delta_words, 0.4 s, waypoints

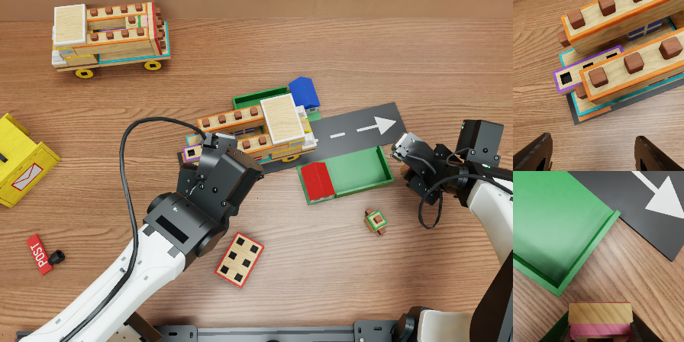R 322 833 303, -20 88 43, 61 -23 76, 31. L -79 716 251, -9 77 63, 98 19 -10, 54. Camera 899, 0 94 34, 100 0 0

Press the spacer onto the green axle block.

R left 35 up 12 near 58 tipnear 11 ccw 33 tipright 35 close 31 L left 36 down 11 near 14 tipnear 15 cw 11 tipright 8 open 2
